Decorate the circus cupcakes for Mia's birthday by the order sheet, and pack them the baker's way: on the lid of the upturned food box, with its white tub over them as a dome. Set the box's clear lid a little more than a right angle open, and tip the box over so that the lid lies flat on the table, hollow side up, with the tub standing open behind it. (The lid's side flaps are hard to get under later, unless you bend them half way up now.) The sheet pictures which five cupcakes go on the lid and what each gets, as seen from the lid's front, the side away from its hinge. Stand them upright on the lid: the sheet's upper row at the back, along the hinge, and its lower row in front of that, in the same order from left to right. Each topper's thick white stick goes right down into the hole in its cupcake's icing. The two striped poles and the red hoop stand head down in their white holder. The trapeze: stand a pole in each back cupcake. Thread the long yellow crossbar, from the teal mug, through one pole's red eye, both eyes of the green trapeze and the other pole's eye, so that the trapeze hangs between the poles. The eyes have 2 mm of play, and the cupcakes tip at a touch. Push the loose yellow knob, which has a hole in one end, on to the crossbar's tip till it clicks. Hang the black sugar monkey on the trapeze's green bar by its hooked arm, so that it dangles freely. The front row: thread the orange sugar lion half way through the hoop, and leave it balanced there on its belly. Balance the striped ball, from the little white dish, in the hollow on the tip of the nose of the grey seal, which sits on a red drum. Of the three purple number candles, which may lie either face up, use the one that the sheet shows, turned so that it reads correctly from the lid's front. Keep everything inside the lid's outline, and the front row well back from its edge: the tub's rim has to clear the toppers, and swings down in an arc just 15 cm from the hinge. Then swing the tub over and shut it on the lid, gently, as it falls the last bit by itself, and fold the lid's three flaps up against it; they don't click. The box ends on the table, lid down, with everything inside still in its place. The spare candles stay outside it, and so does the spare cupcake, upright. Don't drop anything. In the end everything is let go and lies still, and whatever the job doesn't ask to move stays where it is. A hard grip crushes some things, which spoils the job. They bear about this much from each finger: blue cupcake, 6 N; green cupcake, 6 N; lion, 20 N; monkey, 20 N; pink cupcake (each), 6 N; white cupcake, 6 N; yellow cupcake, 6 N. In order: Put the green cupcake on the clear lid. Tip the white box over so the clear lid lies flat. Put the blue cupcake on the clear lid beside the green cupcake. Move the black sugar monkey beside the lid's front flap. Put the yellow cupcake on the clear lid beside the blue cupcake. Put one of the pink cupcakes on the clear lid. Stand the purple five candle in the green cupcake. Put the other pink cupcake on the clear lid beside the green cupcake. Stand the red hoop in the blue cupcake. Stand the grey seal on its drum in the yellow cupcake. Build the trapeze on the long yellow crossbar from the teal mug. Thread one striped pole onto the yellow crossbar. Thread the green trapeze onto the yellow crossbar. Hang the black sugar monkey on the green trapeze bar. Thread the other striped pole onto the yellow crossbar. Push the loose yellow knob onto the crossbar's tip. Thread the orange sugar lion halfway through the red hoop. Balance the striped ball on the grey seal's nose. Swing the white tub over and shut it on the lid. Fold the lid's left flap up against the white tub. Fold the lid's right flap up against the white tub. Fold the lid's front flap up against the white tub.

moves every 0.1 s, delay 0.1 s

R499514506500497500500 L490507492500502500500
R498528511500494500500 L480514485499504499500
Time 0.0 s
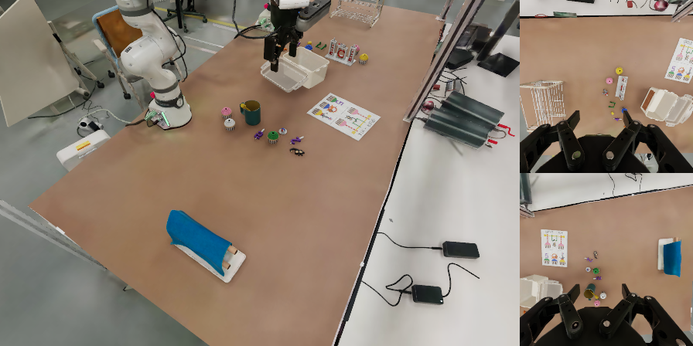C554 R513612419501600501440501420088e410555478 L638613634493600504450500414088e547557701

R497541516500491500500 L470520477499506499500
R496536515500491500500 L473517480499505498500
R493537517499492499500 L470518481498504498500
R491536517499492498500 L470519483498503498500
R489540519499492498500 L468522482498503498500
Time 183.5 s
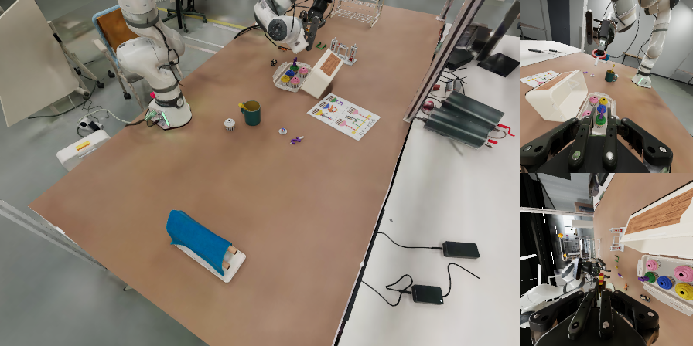C554 R547648554539541583480591465008e425560474 L553672595455542421411476538026e530553705

R502509500486495492491 L476532519505507486500
R502511501484495492491 L474538521506507485500
R503508501488496493491 L478530517504506488500
R502508502487495493491 L478532516505507487500
R502509502486494493491 L478535516505508486500
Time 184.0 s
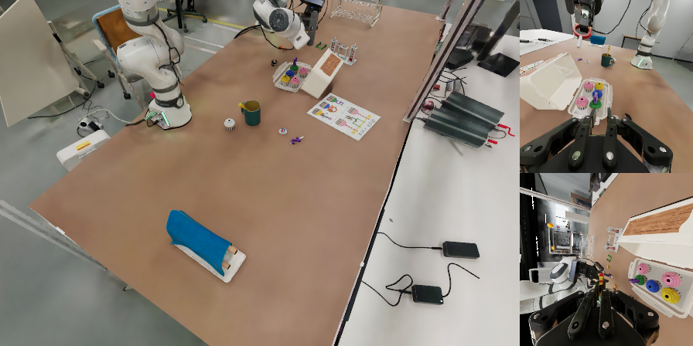C554 R545651555536550579489586450008e424560478 L546683601457555429411485542026e528552704

R502510502485494492491 L478537515506508486500
R501512504483493492491 L476543516508510484500
R500514505481491492491 L477547516510512483500
R501511504485493494491 L482538512508510487500
R501512504485492494491 L487526506504507492500
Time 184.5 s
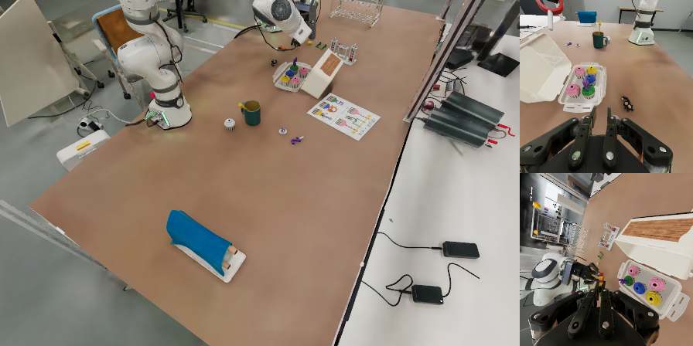C554 R543656556532562572502575434008e424559481 L540695607462570439413497550026e528553701

R501514504483491493491 L493515501501504496500
R500517505481488492491 L496509498499503497500
R499518507480486492491 L497507498499502498500
R499519508481485493491 L496506498
R499519508481485494491 L495506498
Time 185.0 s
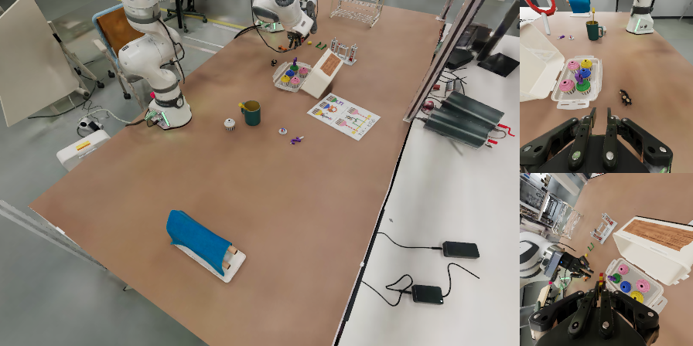C554 R541662557526576560519557420008e426560484 L539699608464573442415499552026e529553699

R500520508482484494491 L495505498
R499521510482483495491 L497504498
R499522511483482496491 L499502499
R498523513484480498491
R498525514485479500491
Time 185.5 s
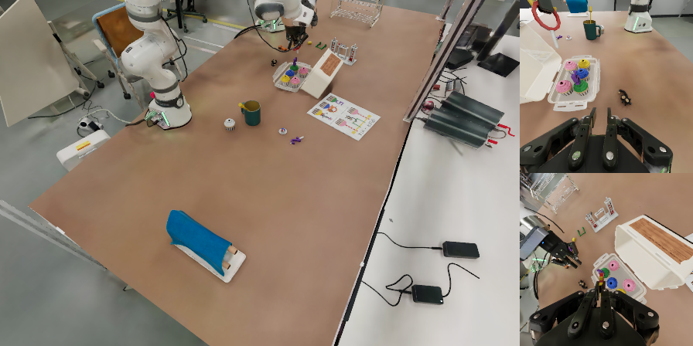C554 R539669558520588543540532414008e428561488 L537701608464573443416500554026e530554697

R498526514486479501491 L502499500
R499528514486479502491 L502499501
R499528515487478503491 L502499501
R500528516487477504491
R500528516488478504491
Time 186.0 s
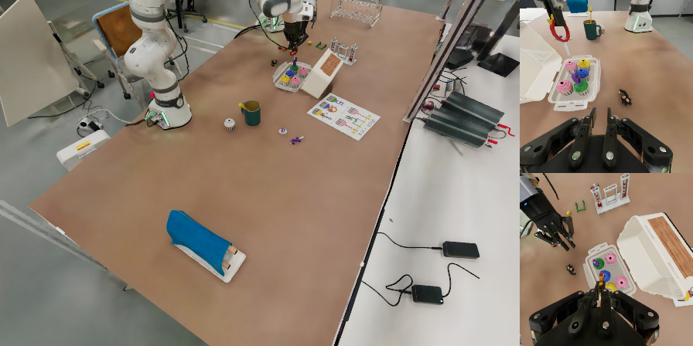C554 R536675559512596525561513422008e432563491 L538701608464573443416500554026e530554697

R502523516492483504491
R502523516494484504491
R502522514494484505491
R502522514494483505491
R502520514497486504491
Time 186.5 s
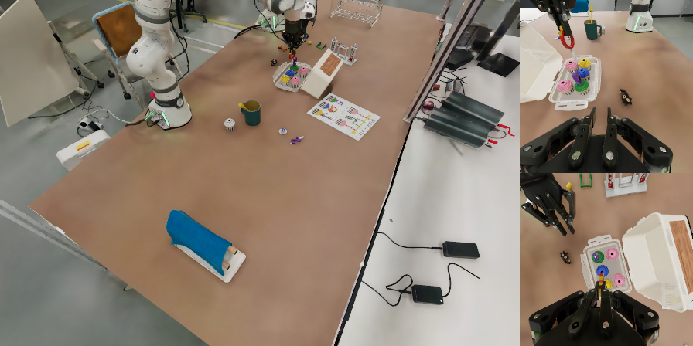C554 R535679560505599512574504433008e438567493 L538701608464573443415500553026e530554697

R502521515497485505491
R501522514495483506491
R500523514494481506491
R501521515497485505491
R501519516500489504491
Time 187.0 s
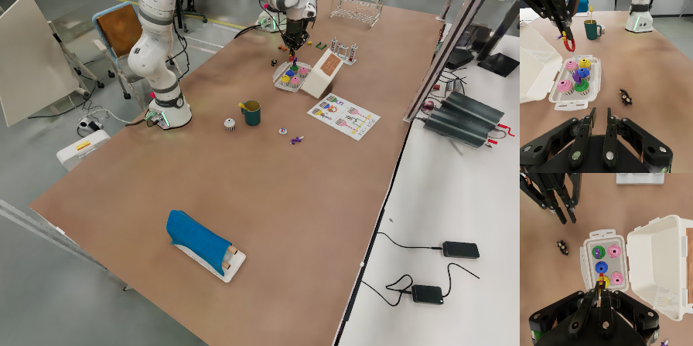C554 R535682560500600502582501443008e442570495 L538701608464573443415500553026e530554697

R501517514502492504491
R501516512502493503491
R501515512502493503491
R500514511502495502491
R500510508502496502491
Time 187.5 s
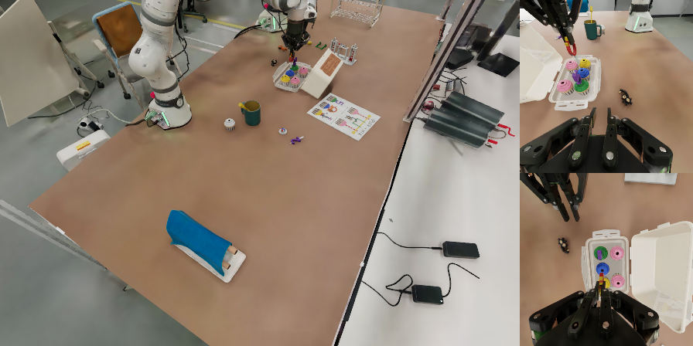C554 R535684562497600502586503448008e445573496 L538701608464573443415500553026e530554697

R501505504
R501501501
R501498500
R499497499
R498497499
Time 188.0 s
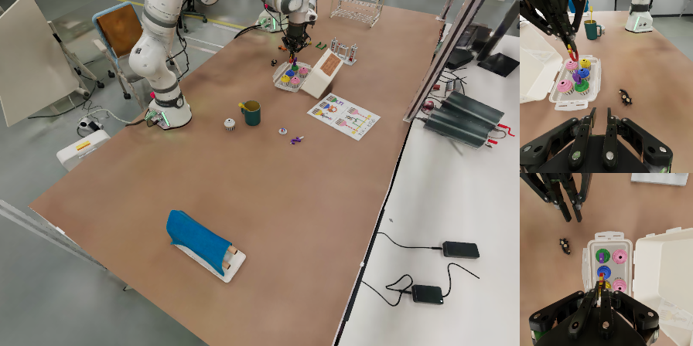C554 R536687564496600503587505451008e448575496 L538701608464573442415500553026e530554697

R498498499
R498498499
R498498499
R498498499
R498498499
R497498499
R497498499
R497499499
R497500499
R497501499
R497501499
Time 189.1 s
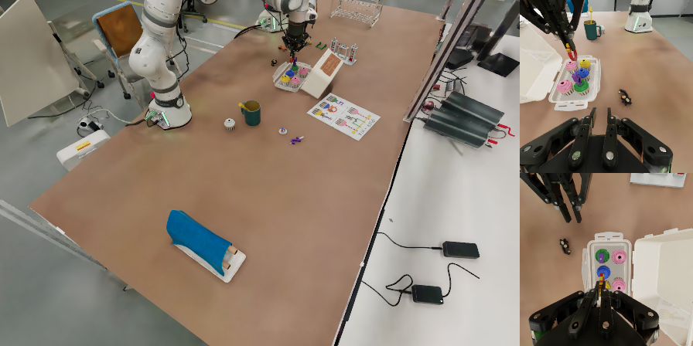C554 R536686563496600503587505451008e447575496 L538701608464573442416500554026e530554698

R498501500
hold
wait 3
R500501499
R500503498
R500505498
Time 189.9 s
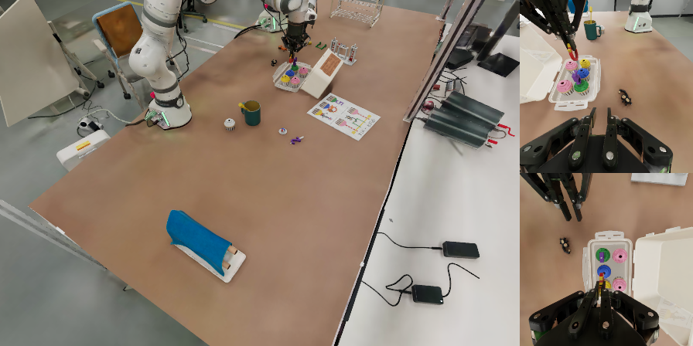C554 R535686563496600503587505451008e447574496 L538701608464573442416500554026e530554698

R500506498
R501505499
R502504501
R502504502
R503505502
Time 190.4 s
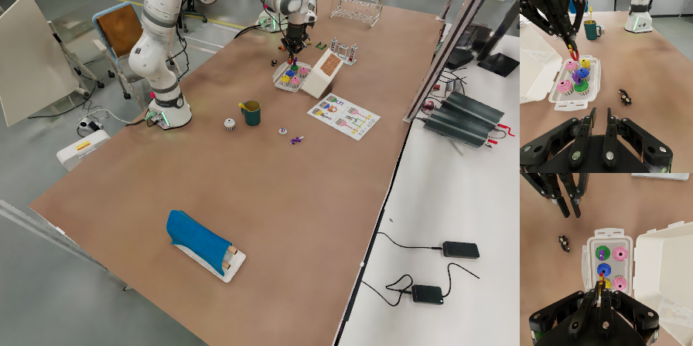C554 R534688562495600502587505451008e447574496 L538701608464573442416500554026e530554698

R503506502
R503507503
R504508503
R505509503
R506508503
R506507504
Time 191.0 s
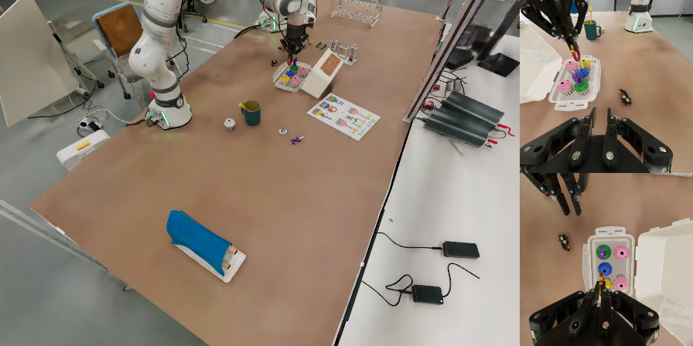C554 R533689561494600502587506451008e447574496 L538701608464573442416500554026e530554698

R507506504
R507506504
R507506504
R507506504
R506505503
R505505502
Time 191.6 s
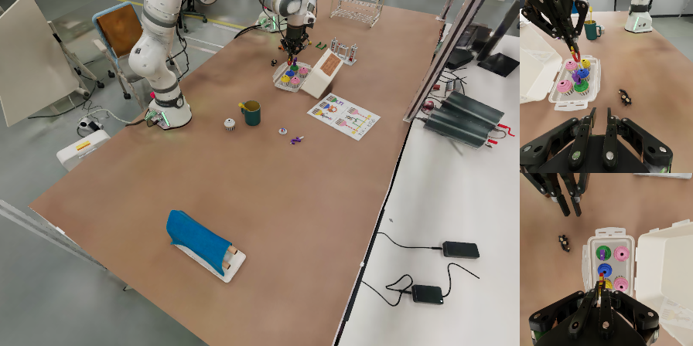C554 R534689562495600503587505451008e447575496 L538701608464573442416500554026e530554698

R504504501
R504503500
R503503500
R503503500
R503503500
R502503500
R502503500
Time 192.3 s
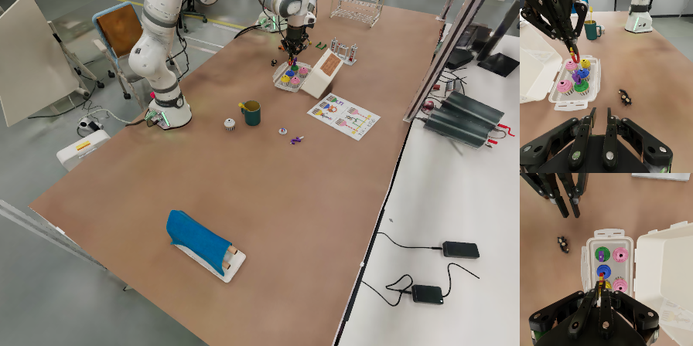C554 R535690562496600503587505451008e448575496 L538701608464573442416500554026e530554698

hold
R500497501
R500494502
R499493501
R498494500
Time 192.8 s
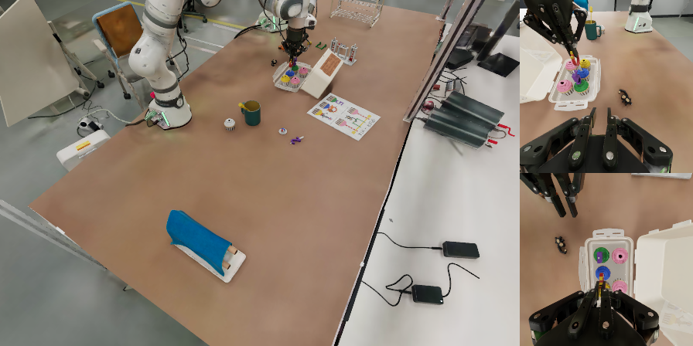C554 R536692563496600504587505451008e449576496 L538701608464573443416500554026e530554698

R498495499
R497496498
R497496497
R497497498
R497501498
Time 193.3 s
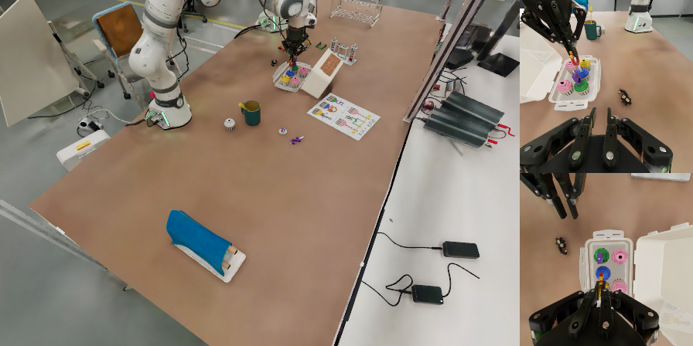C554 R536691563496600503587505451008e449576496 L538701608464573443416500554026e530554698

R497506499
R497511500
R497514499499500500491
R497515500
R497517500
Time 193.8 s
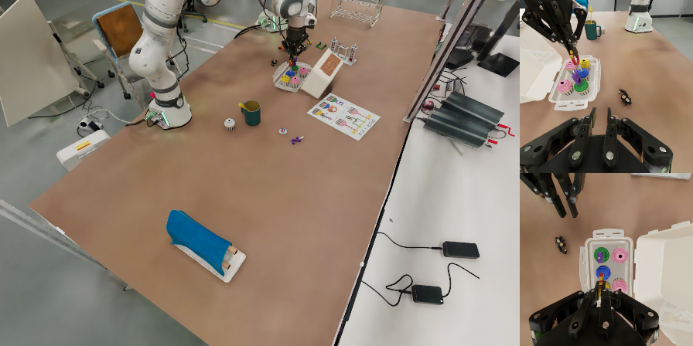C554 R535691562496600502587505451008e449576496 L538701608464573443416500554026e530554698

R498518501
R498519501
R499517501
R500515502
R500513502
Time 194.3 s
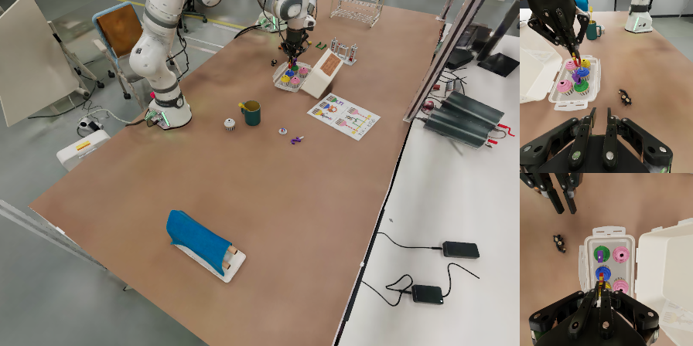C554 R535693562496600501587504450008e449577497 L538701608464573443416500554026e530554698

R500513502
R500513502
R500513502
R500511501
R500508501
R500503501
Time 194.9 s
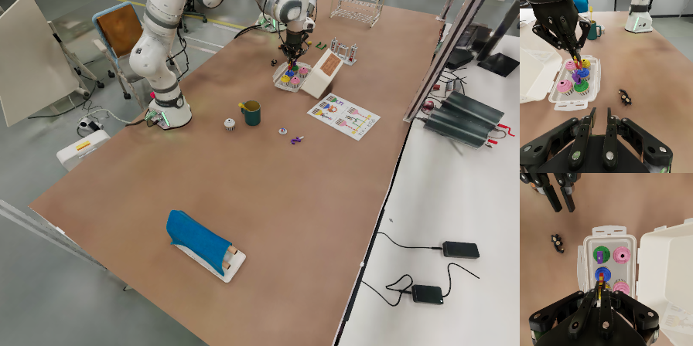C554 R534696562496600502587504451008e450577497 L538701608464573443416500554026e530554698

R501499501
R501496500
R501496500
R501496500
R501496500
R501496500
R501496500
R501496500
R500497500
hold
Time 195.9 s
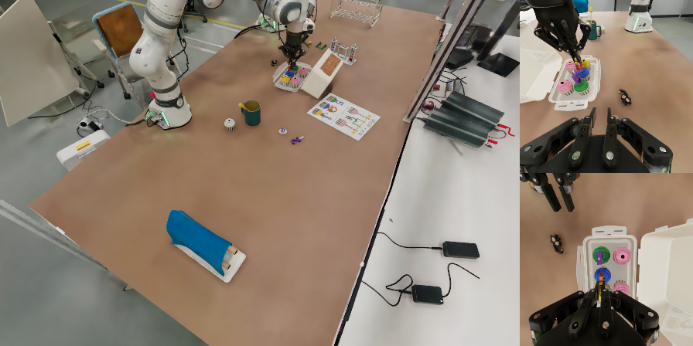C554 R535697563497600502587504451008e450578497 L538701608464573443416500554026e530554698

hold
hold
hold
hold
R499501499499500501514 L509497504502505494500
R499501499499500501509 L518494509503510488500
